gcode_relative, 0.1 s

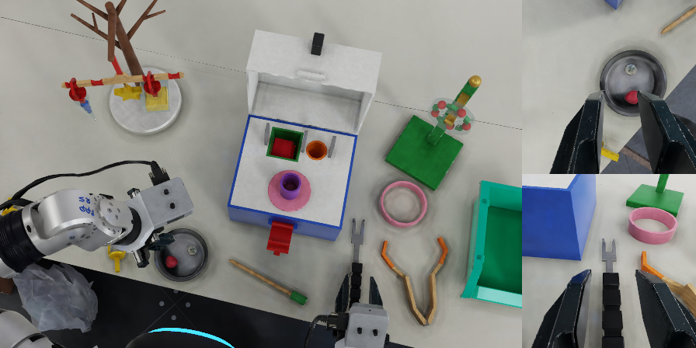R 218 -171 57, 96 6 -28, 6 -100 1, 32. L 237 115 99, 21 -33 -92, -81 -58 3, 24. Camera 74 -52 946, 30 6 -95, 18 -98 0

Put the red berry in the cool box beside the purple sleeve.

T1 G91 G1 X0.0 Y0.0 Z0.0 A0.0 B0.0 C0.0 S32.3
T2 G91 G1 X-4.9 Y1.5 Z-4.3 A1.1 B0.7 C0.2 S24.5
